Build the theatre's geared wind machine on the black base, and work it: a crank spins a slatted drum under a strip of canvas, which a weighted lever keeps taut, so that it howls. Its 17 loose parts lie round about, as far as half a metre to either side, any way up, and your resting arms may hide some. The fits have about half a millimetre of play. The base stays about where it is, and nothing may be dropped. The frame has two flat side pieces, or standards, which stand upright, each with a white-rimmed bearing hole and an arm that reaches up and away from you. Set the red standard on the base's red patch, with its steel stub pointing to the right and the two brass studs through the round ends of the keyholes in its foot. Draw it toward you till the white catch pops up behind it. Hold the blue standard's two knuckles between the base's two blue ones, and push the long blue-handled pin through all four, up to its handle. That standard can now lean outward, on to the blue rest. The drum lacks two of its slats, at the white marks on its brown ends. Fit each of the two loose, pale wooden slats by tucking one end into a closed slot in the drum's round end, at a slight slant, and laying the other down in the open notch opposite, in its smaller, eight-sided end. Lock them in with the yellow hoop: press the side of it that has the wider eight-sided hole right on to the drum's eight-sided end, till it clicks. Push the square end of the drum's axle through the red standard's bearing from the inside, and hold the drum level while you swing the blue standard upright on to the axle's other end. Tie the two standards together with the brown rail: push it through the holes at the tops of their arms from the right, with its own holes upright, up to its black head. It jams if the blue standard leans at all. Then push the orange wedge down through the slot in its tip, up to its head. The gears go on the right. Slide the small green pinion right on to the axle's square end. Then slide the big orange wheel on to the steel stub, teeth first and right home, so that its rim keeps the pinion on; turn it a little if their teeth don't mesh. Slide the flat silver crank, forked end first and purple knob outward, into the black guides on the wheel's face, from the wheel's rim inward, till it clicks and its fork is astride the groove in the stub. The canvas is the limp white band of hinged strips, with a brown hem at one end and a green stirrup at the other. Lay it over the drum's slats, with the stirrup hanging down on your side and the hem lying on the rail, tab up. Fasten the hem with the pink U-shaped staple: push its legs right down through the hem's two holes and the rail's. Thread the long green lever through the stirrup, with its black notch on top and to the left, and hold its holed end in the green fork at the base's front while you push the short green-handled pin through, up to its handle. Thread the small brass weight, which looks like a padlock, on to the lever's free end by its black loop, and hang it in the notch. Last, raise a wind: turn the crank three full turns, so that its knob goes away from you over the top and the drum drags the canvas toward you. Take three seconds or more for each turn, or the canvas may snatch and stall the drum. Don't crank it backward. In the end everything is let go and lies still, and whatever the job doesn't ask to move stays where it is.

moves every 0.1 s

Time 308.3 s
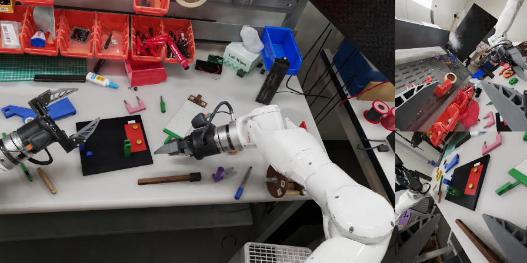C552 R513701377418557500550573547083e598632309 L463665386577469556558571460082e384664272

R500491500 L500491500
R500482500 L500482500
R500468501 L499471499
R500461501 L499466498
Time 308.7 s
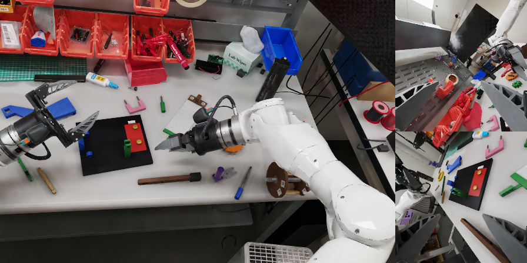C552 R513693377418557499550573547083e599629307 L463657387577469556558570460082e382659270

R504454501502500499500e500470493 L495466496497499501500
R507452500502500498500e498464491 L491468494494498501500
R515458499504500493500 L487476490492496501500
R519465498505500491500 L485485489489495501500
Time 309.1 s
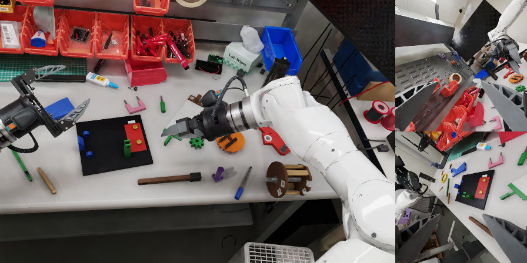C552 R517676376421562501554569549083e599618303 L458646384574475563560566455082e379646264

R528475497507500488500 L483497488486495502500
R533482497508500485500 L482503487484494503500
R535485495508500483500e494458477 L482506487483493503500
R534486495509500482500 L483506487482494502500
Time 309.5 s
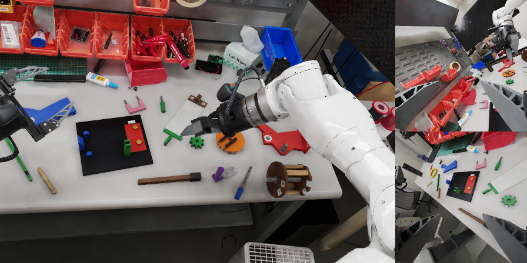C552 R530671375436577508567550555083e599605295 L450647380568493573563556447082e379627252

R535487495509500481500 L483506487482494502500
R534488495509500482500e491468475 L482504488483493502500
R535488495509500481500 L483503488484493502500
R536488494508500481500 L483503488484493502500
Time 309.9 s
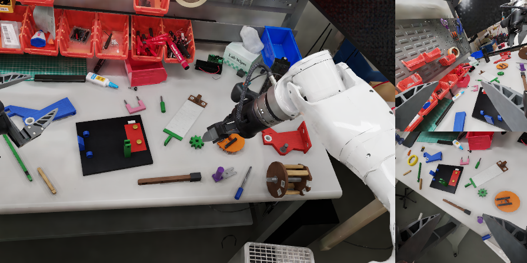C552 R544667373458589518577524559083e596594286 L442649375559515579568543441082e384613242

R531488495507500484500 L483503488483493503500
R529489495507500486500 L483502489483493503500
R524491496505500489500e488480481 L483501489484493502500
R520493496504500492500e485481484 L483501489484493502500
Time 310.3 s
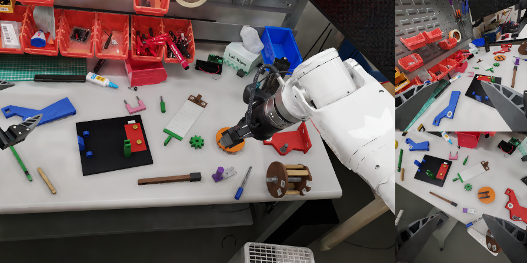C552 R555663371474593525579505560083e593587278 L435652371550537578574529439082e390604236

R512496497502500495500 L482501489484493502500
R504498498 L481500490484493502500
Re486489499 L481502490484493502500e514479501
Re481486498 L481501490484493502500e514479505
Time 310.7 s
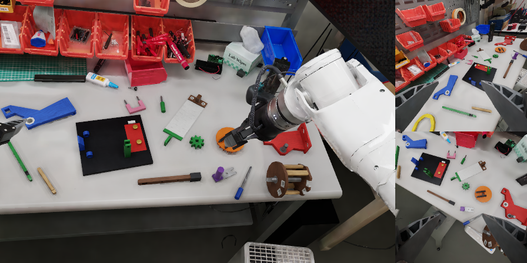C552 R557663371476594526579503561083e589583276 L427653366542557571579515441082e395596235

R502500499 L480502490483493502500
L481501491484493502500
Re481488499 L481500491484493502500
Re475485499 L481501490483493502500
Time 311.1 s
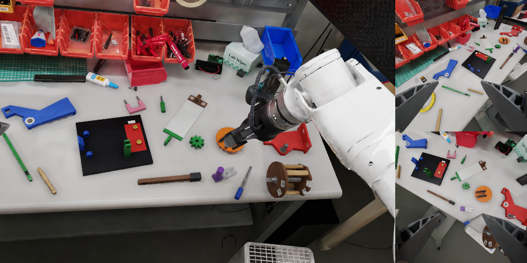C552 R556663371477594526579503561083e585580276 L420655361533574558585503447082e400589239

R503500499 L480501491483493502500
L481501491483493502500
Re481490500 L480501490484492502500
Re477489500 L481501491485493502500
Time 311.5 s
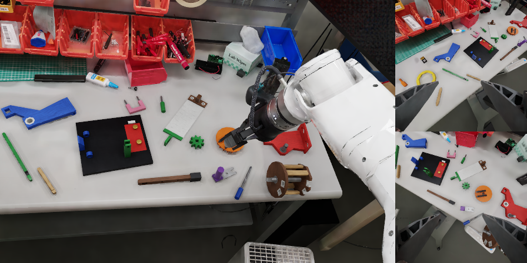C552 R557663370477594526579503561083e581578275 L412656356527587541590493457082e406582248

R502499500 L486501495491496502500e518485520
L488501497493497502500e519486517
L488502494492497501500
Re483493501 L488502494493497501500
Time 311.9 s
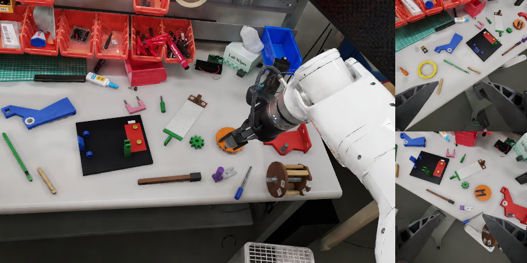C552 R557663370477594526579503561083e578576275 L408657354524592532592489462082e412577255

Re482493502 L490501496495497501500e515491512
R503500500 L492501496496498501500e517491512
L491502496496498501500
L492502496497498501500
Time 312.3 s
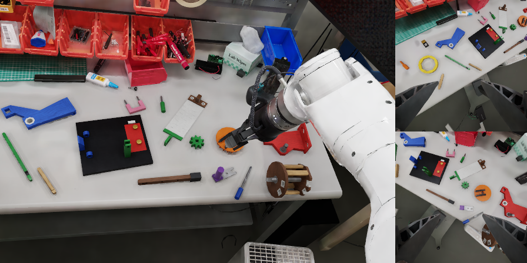C552 R557663370477594526580502561083e574575275 L405657352522594527593488465082e416575259

L492501496497498501500
Re488496502 L494500497e512495509
Re489496502 L496500499e511495508
L497501499
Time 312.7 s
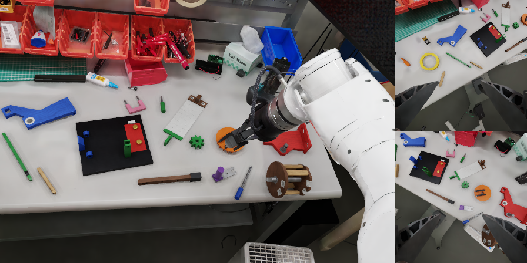C552 R557663370477594526580502561083e572574276 L403657351521594525593488466082e419574261

hold
hold
hold
R493505506500501501500
R486510512501501501500
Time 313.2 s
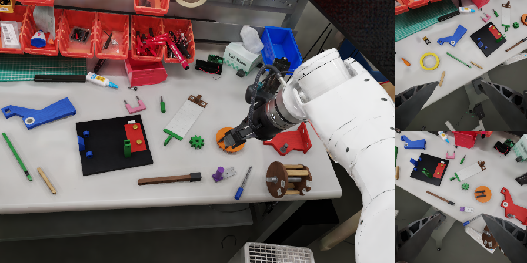C552 R555663372476593527580503560083e571574277 L403657351521594525593488467082e419574261

R480516516502500501500
R476519518503500502500
R481517513
R481517512501501501500
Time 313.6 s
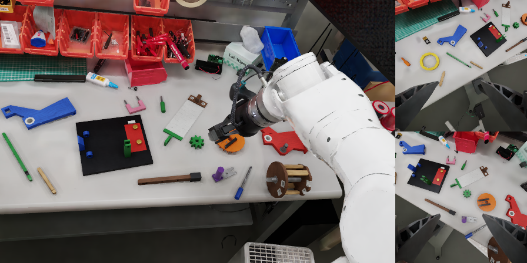C552 R547669379474592531581503559083e570576283 L403657351521594525593488467082e419574261

R478518518503501502500
R475521519503500502500
R483517511
R483515512502501501495
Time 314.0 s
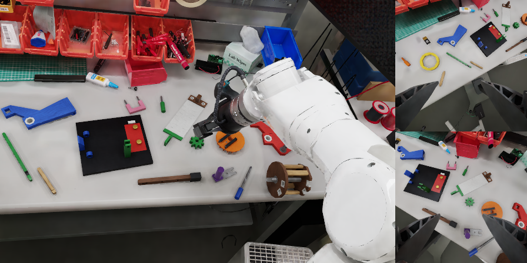C552 R539675386472589535581502558082e567578289 L403657351521594525593488467082e419574261

R479516518504502502495
R475521518504501502500
R483517511
R483516511502500501500
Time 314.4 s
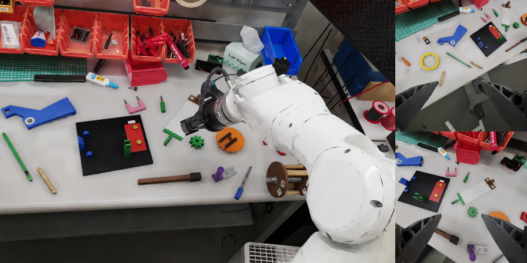C552 R531681393471587541582501557079e564580294 L403657351521594525593488467082e419574261

R478517518504501502500
R474521519503501503500
R483516511
R483516512502500501500
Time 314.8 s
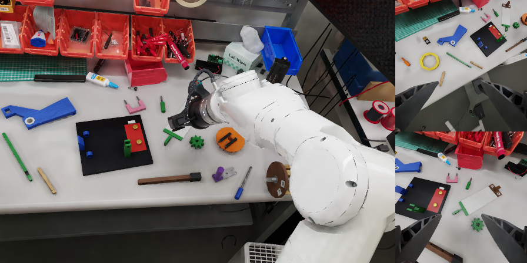C552 R523686399468584545583501556079e562584301 L403657351521594525593488467082e419574261

R478517518504501502500
R474522518504501502500
R483517511
R482516511502501501500
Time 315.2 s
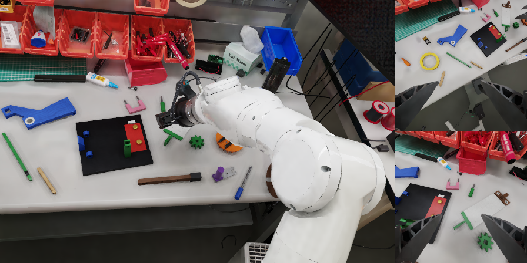C552 R515692406467580550584501554079e558589307 L403657351521594525593488467082e419574261

R479517518504501502500e494517517
R474522518503501503500e493521520
R482517511
R482516512502500502500
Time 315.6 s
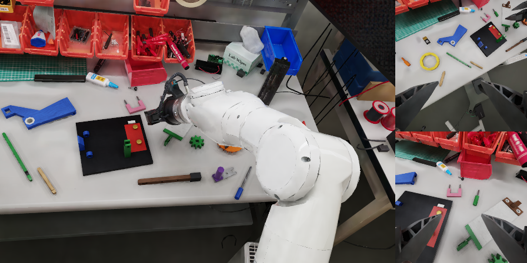C552 R507698413465577554585501553079e555595313 L403657351521594525593488467082e419574261

R478517518504501502500
R475523518503501502500
R481517511
R484514509502500501500
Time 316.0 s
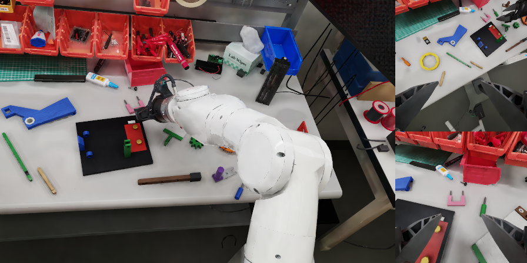C552 R500703420464573558585501552079e551602318 L403657351521594525593488467082e419574261

R485512511
R485514509501501501500
R487512508
R490509505501500501500
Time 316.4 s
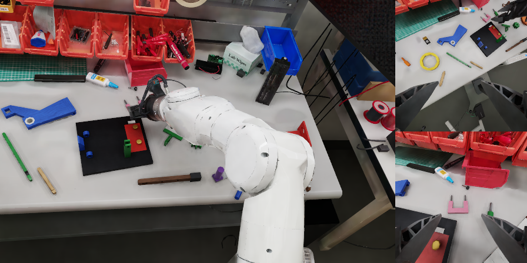C552 R495707424463571560586501551079e548607321 L403657351521594525593488467082e419574261

R492507505
R494507504
R493506504
R493506503501500500500
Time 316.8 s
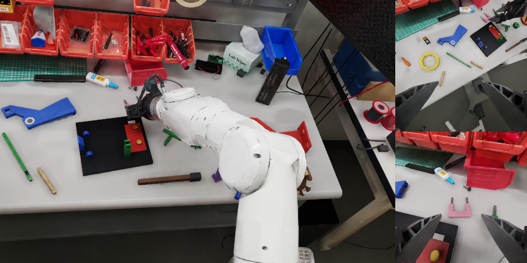C552 R493709426463571561586501551079e546610322 L403657351521594525593488467082e419574261

R493505503
R494506502
R496504502
R498503500
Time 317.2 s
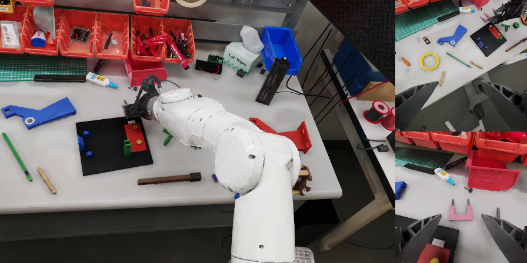C552 R491710427463570561586500551079e545612323 L403657351521594525593488467082e419574261

R498502499
R499502499
R499502499
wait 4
R498503502
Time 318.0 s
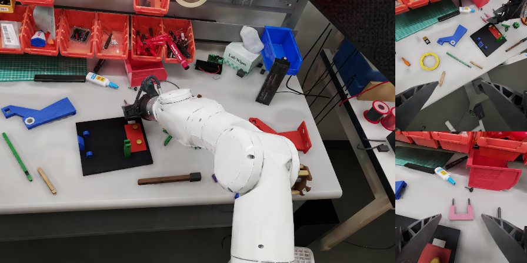C552 R491711427463570561586500551079e545613323 L403657351521594525593488467082e419574261

R497506504
R496510506
R495510506
R496508504
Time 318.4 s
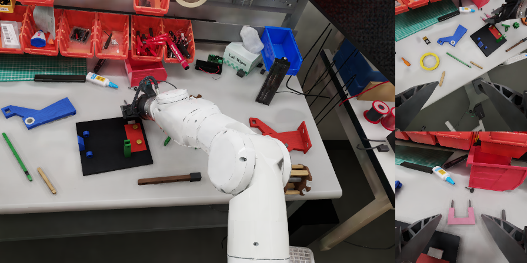C552 R489714429463570561586500551079e543616325 L403657351521594525593488467082e419574261

R497506503
R497506504
R497507504
R498505502
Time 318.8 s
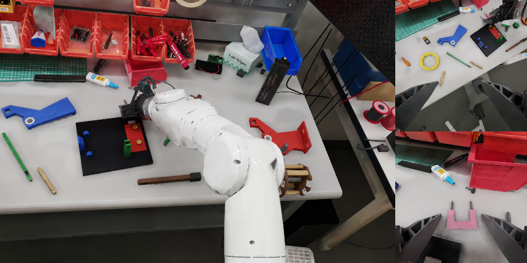C552 R488716431463570561586501551079e542620326 L403657351521594525593488467082e419574261

R499505502
R498504504
R499504502
R499502500
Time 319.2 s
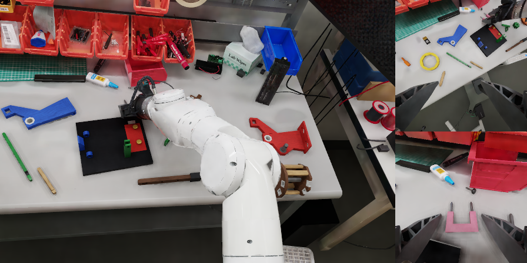C552 R487717432463570561586501551079e541621326 L403657351521594525593488467082e419574261

hold
hold
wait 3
R500501499500500499460
R500501499500500499460
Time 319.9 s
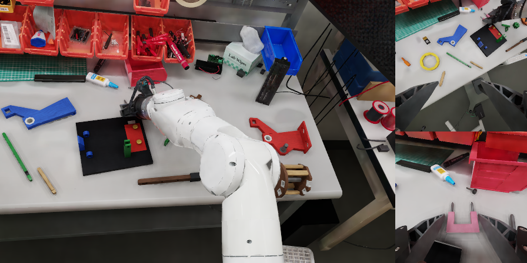C552 R487717432463570561586500551060e541621326 L403657351521594525593488467082e419574261

R502501500500500500460
R502501500500500500460
R502501500500500500460
R501501499500500500460
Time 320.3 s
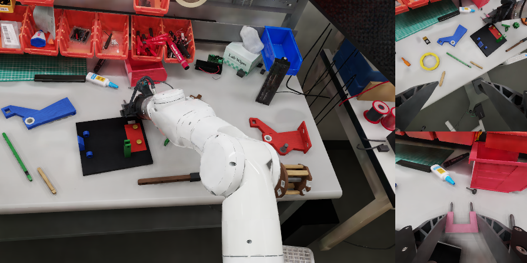C552 R487717432463570561586500551056e541621326 L403657351521594525593488467082e419574261

hold
hold
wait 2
R501496500
R501492500
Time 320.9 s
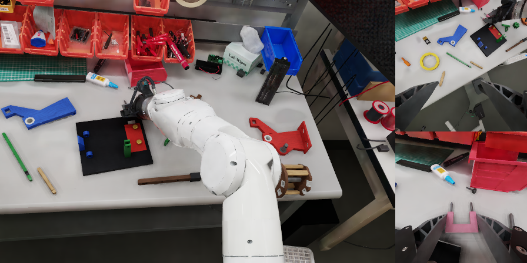C552 R487717432463570561586500552056e541621326 L403657351521594525593488467082e419574261

R506486500
R511482502501501500490
R522480503501503500490
R530481502501504501490
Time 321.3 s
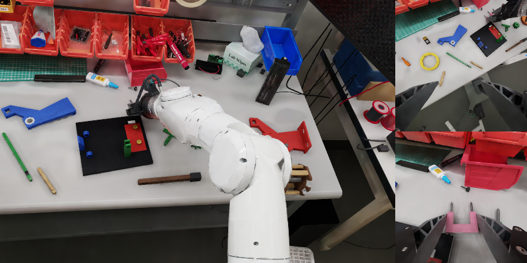C552 R494713430465571561587500550056e545616325 L403657351521594525593488467082e419574261

R536484503502504501490
R537488503502504501490
R535491501501504501490
R534492501501504501490
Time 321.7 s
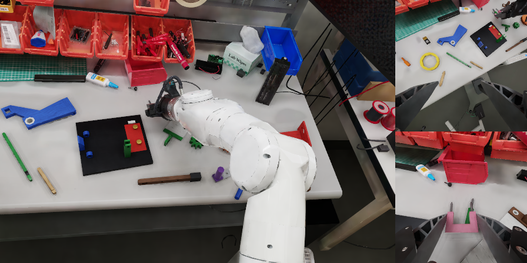C552 R508711430468571563589500545056e552611323 L403657351521594525593488467082e419574261

R535492502501504501490
R537493502501505500490
R522493503502503500490
R522492502502503501490e516496496
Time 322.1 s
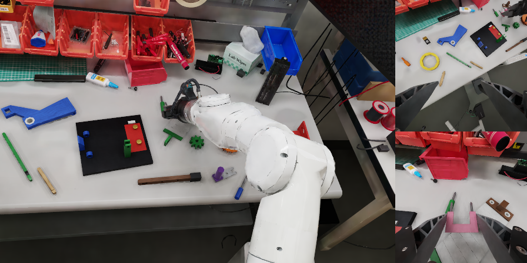C552 R520711429472571564591500541056e558609321 L403657351521594525593488467082e419574261

R528493501501504501490e520496495
R538492503501505501490
R522493503501503501490
R522493502501503501490
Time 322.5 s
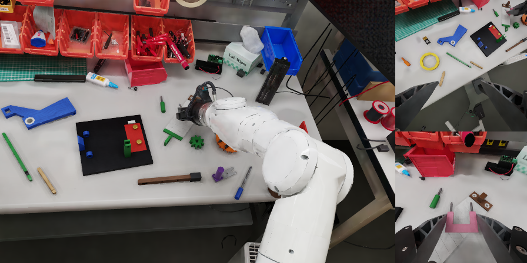C552 R532710428475571565593500536056e564608319 L403657351521594525593488467082e419574261

R528493501502503501490
R538493502502504500490
R523494502501503500490
R520494503501503501490
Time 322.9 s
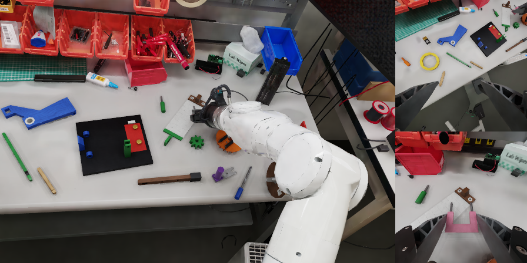C552 R543710428478571567595500532056e569607318 L403657351521594525593488467082e419574261

R522496502501503501490
R526497502502503500490
R517496503
R513497503501501501490
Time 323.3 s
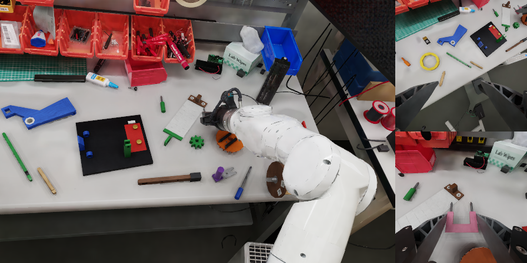C552 R551711427480571568596500529056e572607317 L403657351521594525593488467082e419574261

R512498503
R512498503
R509498503501501500490
R507497504
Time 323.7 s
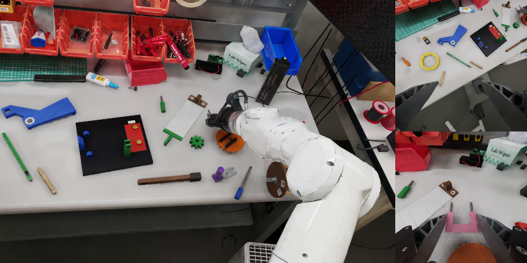C552 R556712427480571567596500528056e574608316 L403657351521594525593488467082e419574261

R504496504
R504498504
R503499505502501501490
R504501504
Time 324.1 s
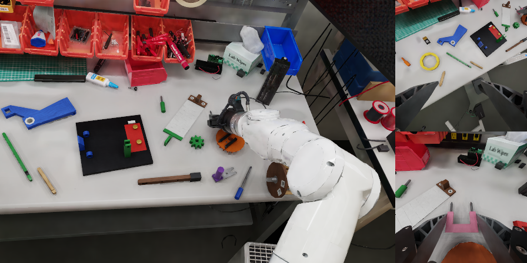C552 R557713427481571568596500527056e574609317 L403657351521594525593488467082e419574261

R503500503
R501497504
R500495504
R500495505
R499495505
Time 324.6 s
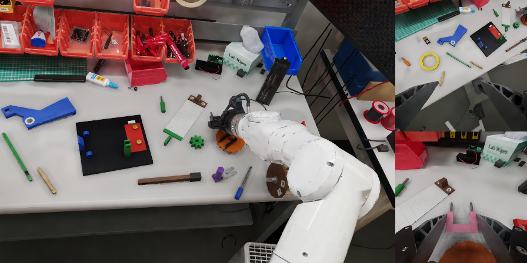C552 R558714427481571568596500527056e575609317 L403657351521594525593488467082e419574261

R499495504
R499496503
R499497502
R499497502
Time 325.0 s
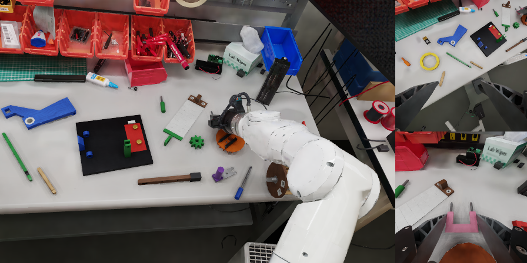C552 R558713428481570569596500527056e575609317 L403657351521594525593488467082e419574261

R499498501
hold
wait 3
R500502500
R500503500
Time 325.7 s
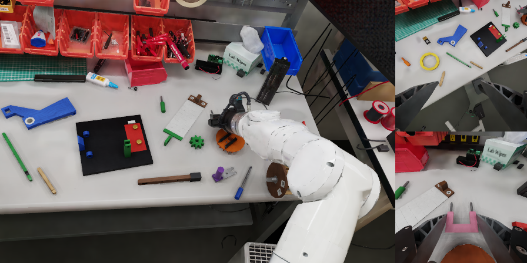C552 R558713428481570569596500527056e575609317 L403657351521594525593488467082e419574261

R500505500
R500507500499500500490
R500507500
R500507500498499500490
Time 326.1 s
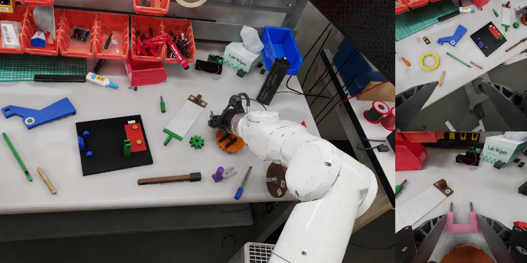C552 R558715428481570568596501527056e574611317 L403657351521594525593488467082e419574261

R499507500
R500506501
R499505499
R499502499
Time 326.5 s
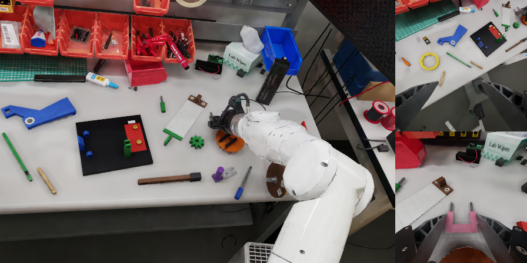C552 R558716429480571568596501527056e574612318 L403657351521594525593488467082e419574261

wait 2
R499502499
hold
R500501499500500500514
R500500500500500500513
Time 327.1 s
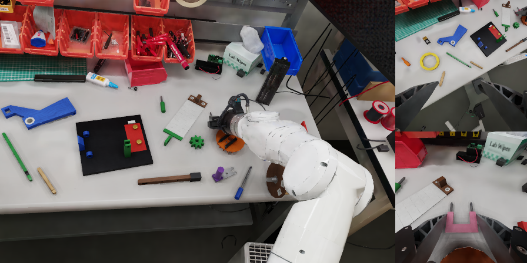C552 R558716428480571568596501527061e574612318 L403657351521594525593488467082e419574261

R500501500500500500511
R500500500
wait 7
R502497496
R503493493
